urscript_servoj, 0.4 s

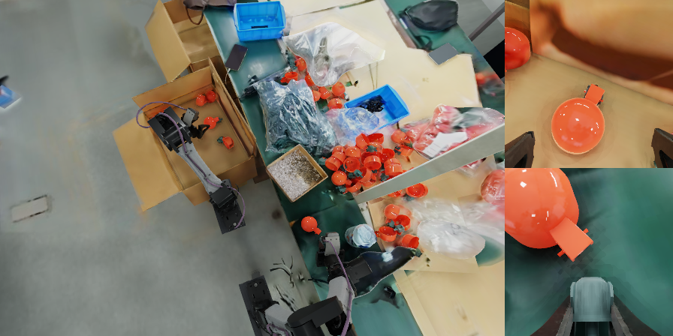R joints 6 106 44 -13 -36 -63, 304 -73 316, 15 61 -78, 96 -27 -3, 21. L joints 109 149 86 -24 61 73, 5 651 242, 82 30 -49, 44 -87 20, 82. Camera 46 42 1336, 10 26 -96, 94 -35 0
servoj([0.1063, 1.8546, 0.7700, -0.2213, -0.6297, -1.0961]) # right
rq_move(195) # right
servoj([1.8950, 2.6012, 1.5046, -0.4180, 1.0601, 1.2740]) # left
rq_move(23) # left

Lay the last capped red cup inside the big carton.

servoj([0.0562, 1.6169, 0.5825, 0.0652, -0.6588, -0.7313]) # right
rq_move(255) # right
servoj([1.8187, 2.0662, 0.9281, -0.3322, 0.8473, 1.1983]) # left
rq_move(21) # left
